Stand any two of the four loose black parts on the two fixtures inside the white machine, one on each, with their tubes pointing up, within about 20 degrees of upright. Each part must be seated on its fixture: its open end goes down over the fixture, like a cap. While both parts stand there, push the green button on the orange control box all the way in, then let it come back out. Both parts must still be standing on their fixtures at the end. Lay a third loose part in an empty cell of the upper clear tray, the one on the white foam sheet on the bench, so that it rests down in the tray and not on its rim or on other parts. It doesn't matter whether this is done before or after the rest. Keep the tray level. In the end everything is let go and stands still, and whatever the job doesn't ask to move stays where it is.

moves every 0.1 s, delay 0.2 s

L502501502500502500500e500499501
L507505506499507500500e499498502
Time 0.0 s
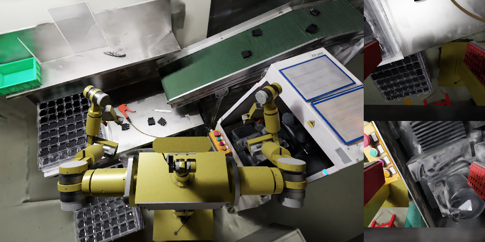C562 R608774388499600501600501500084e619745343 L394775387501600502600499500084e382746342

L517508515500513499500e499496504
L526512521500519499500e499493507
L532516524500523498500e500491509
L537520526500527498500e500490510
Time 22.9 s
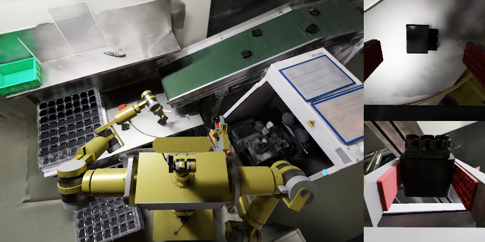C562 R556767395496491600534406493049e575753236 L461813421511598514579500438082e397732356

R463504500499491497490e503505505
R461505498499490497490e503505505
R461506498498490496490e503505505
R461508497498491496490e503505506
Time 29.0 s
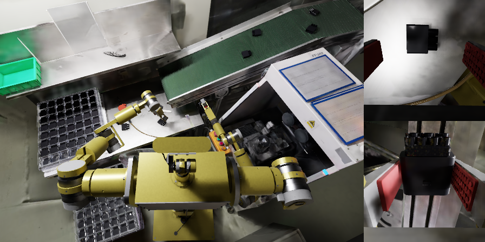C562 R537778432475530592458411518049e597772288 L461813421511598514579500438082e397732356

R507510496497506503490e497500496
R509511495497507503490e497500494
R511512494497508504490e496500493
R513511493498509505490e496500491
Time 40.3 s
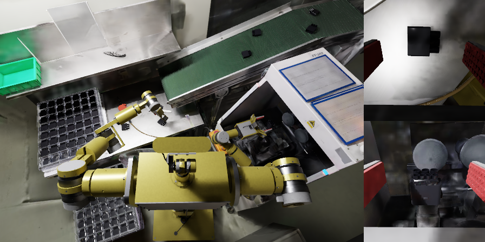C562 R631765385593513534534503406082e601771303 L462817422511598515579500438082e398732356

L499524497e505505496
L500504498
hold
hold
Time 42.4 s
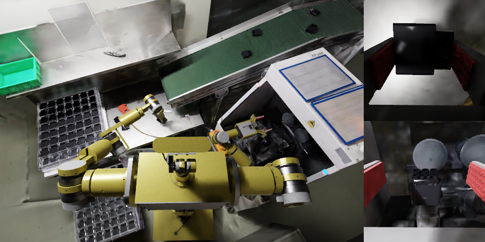C562 R631765385593513534534503406082e601771303 L462823423511598514577500437053e402736354

L500464501
L500479502
L500494502
hold
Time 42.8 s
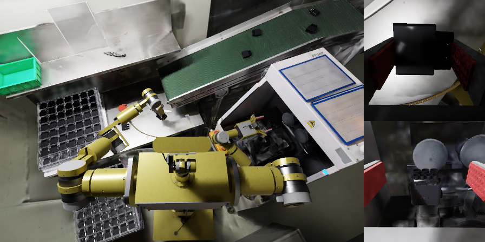C562 R631765385593513534534503406082e601771303 L463809422511598514577500436053e401733355

hold
L502501498500499499490e499502499
L508501493498496495490e497504497
L516501485495492491490e495506496
L524499478492488488490e493508494
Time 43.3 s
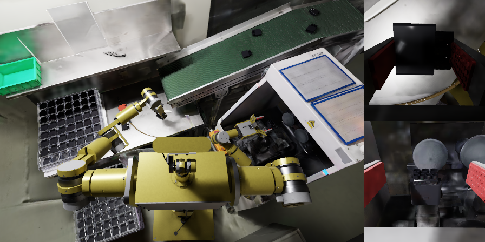C562 R631765385593513534534503406082e601771303 L463808422513598514578498438053e401734355

L530496472489486485490e491510492
L534491468487483482490e489513490
L536486465484481481490e486514488
L537480462481481481490e486514487
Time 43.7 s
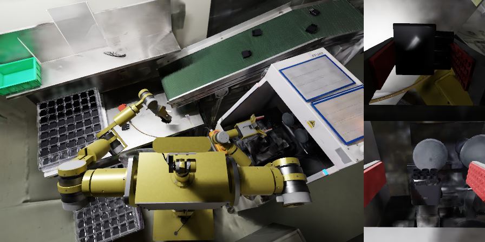C562 R631765385593513534534503406082e601771303 L475807411531595505586474456053e397737353

L536472461479480481490e485515486
L533465461478480481490e483516484
L528461461477482482490e483515483
L523457463476484483490e484513484
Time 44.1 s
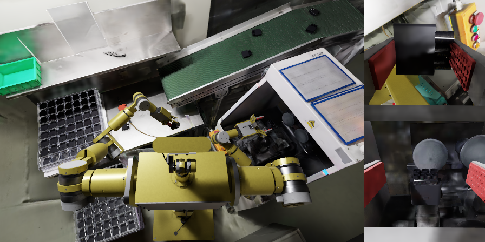C562 R631765385593513534534503406082e601771303 L491796395558581492581442494053e391743347

L519455466475486485490e485512485
L514456469476488487490e487510485
L510457472478490488490e488510485
L506462476481492490490e489508487
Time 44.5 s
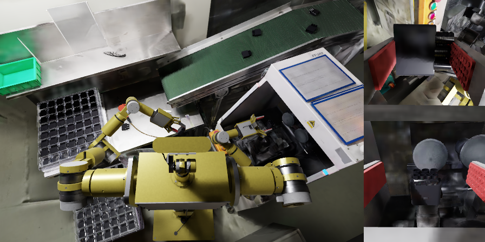C562 R631765385593513534534503406082e601771303 L501777379578559481561430536053e385748341

L503469481485494493490e491506490
L501477487489497495490e494504493
L500487493494498497490e497502496
L500496499e499502498
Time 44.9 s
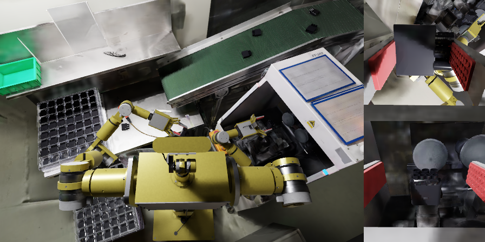C562 R631765385593513534534503406082e601771303 L504762369587542476547436560053e381751336

hold
hold
hold
hold
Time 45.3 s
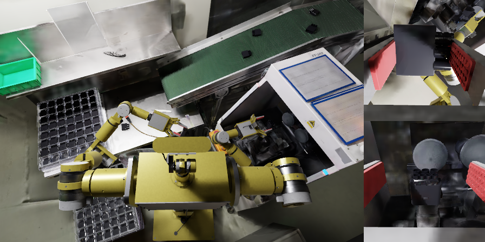C562 R631765385593513534534503406082e601771303 L504760368589540476545437563053e380752335

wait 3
R500500499499500499500e499500499
R503497497497500495500e499501494
R505494494494500490500e498503487
R507491491491500486500e498504480
R507488489488499482500e498504473
R505485486485499478500e497504467
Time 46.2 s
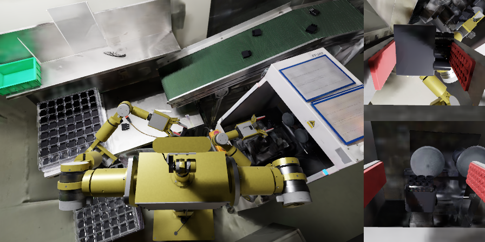C562 R633763383594505534534493406082e601771299 L504760368589540476545437563053e380752335

R500483485482500474500e496503463
R494482486480500470500e496501461
R486481487477499468500e497499457
R476483488475499466500e496496454
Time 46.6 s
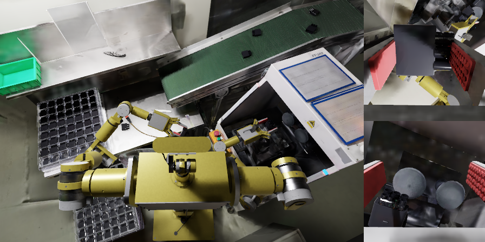C562 R634755378591479537526460412082e599772286 L504760368589540476545437563053e380752335

R466487490474499464500e495494454
R457494492474499462500e495491454
R449501493474498461500e495488455
R443510493474498461500e496486456
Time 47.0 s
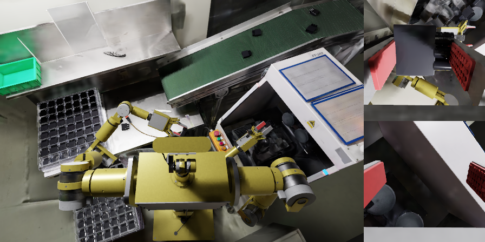C562 R622747374571451551495424435082e598771267 L504760368589540476545437563053e380752335

R439519492476497462500e495484459
R438526490478496464500e495483462
R440531487480496467500e496483466
R445533485483496470500e496484471
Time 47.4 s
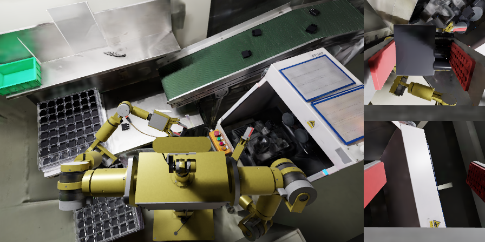C562 R596752372536442573450422463082e596765250 L504760368589540476545437563053e380752335

R452533484486495474500e497485475
R461529485489496479500e497487480
R472523487492497485500e498490486
R484514492495498491500e499494491
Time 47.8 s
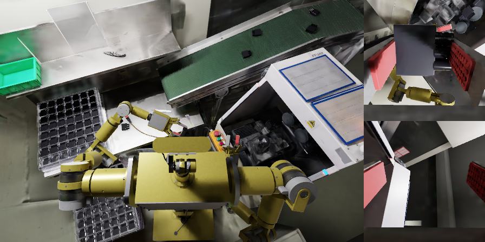C562 R574765366508452587422443475082e595759238 L504760368589540476545437563053e380752335

R494505497498499496500e500497496
R498501499
hold
hold
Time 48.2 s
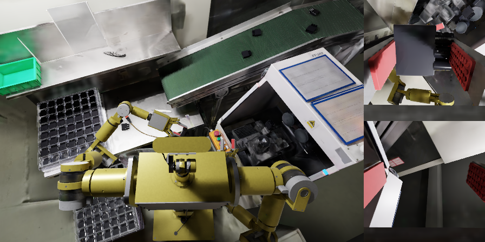C562 R568770363500456590417450476082e594756235 L504760368589540476545437563053e380752335

hold
R498498500501500499500e500501501
R494491502503500494500e500502503
R486482505506499487500e501504505
R480474506510499481500e502506508
R474469506513500476500e503507511
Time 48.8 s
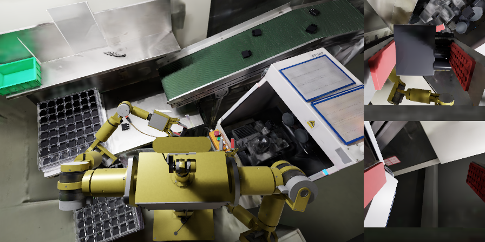C562 R566767363497454589413457475082e594757235 L504760368589540476545437563053e380752335

R468467505515501472500e504508512
R463467502518501468500e504508514
R458469499521502465500e504509516
R456475496523504464500e505510517
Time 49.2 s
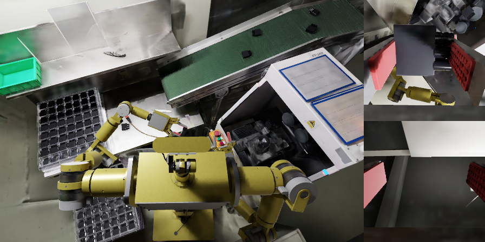C562 R553754365477441578404499470082e595760240 L504760368589540476545437563053e380752335

R455482494526505463500e505510519
R455491494528506462500e504510520
R457500494529507463500e504509520
R461508495529507464500e505508519
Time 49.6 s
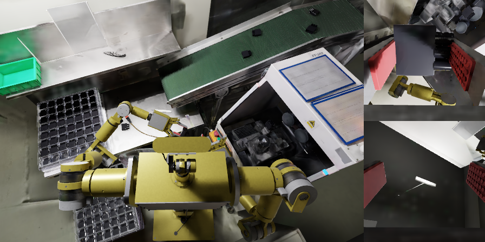C562 R533744363446438557420558488082e597764247 L504760368589540476545437563053e380752335

R466515497529507465500e505507518
R471520500529507468500e504506518
R477524503527506471500e504506518
R483525505524505474500e504505516
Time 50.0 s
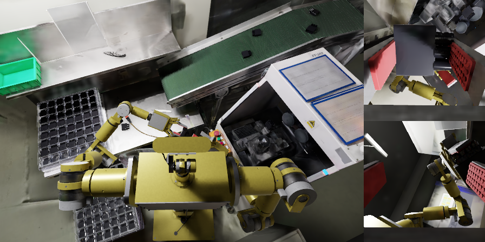C562 R517749361421453539462588529082e599767255 L504760368589540476545437563053e380752335

R489523507521504478500e503504514
R493520507517503482500e502503511
R496515506513502487500e501502508
R498509504508501492500e501501505
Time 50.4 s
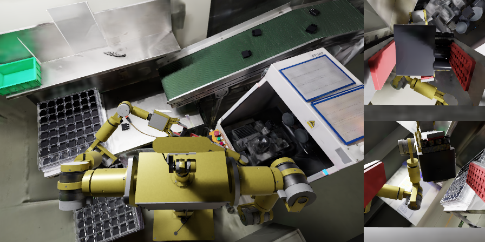C562 R510759363410472532496580560082e600769261 L504760368589540476545437563053e380752335

R500504502503500497500e501500502
hold
hold
hold
